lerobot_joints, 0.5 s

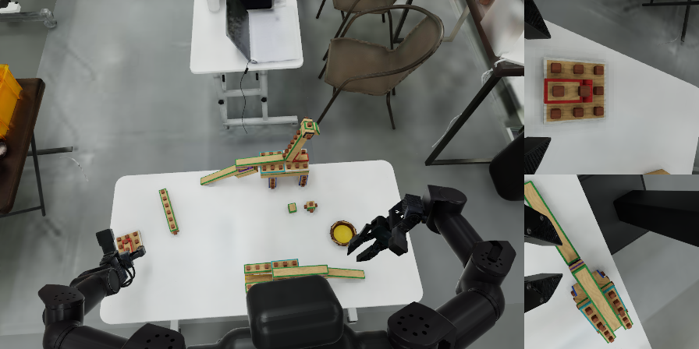R joints -53 -59 76 -61 -1 -72 62, 308 -269 236, -28 58 -77, 52 76 38, 33. L joints -54 66 -108 -71 111 -1 12, 418 538 59, 48 14 -87, 28 -96 0, 103. Camera 7 38 1464, 45 -2 -89, -7 -100 -1
{"right_j1.pos": -52.6, "right_j2.pos": -59.3, "right_j3.pos": 76.2, "right_j4.pos": -61.4, "right_j5.pos": -0.8, "right_j6.pos": -72.4, "right_j7.pos": 61.7, "right_grip.pos": 32, "left_j1.pos": -53.7, "left_j2.pos": 65.7, "left_j3.pos": -108.4, "left_j4.pos": -70.6, "left_j5.pos": 111.0, "left_j6.pos": -1.4, "left_j7.pos": 12.3, "left_grip.pos": 100}

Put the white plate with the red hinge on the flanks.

{"right_j1.pos": -51.5, "right_j2.pos": -54.5, "right_j3.pos": 75.7, "right_j4.pos": -46.3, "right_j5.pos": -8.0, "right_j6.pos": -81.9, "right_j7.pos": 67.6, "right_grip.pos": 33, "left_j1.pos": -53.7, "left_j2.pos": 65.7, "left_j3.pos": -108.4, "left_j4.pos": -70.6, "left_j5.pos": 111.0, "left_j6.pos": -1.4, "left_j7.pos": 12.3, "left_grip.pos": 99}
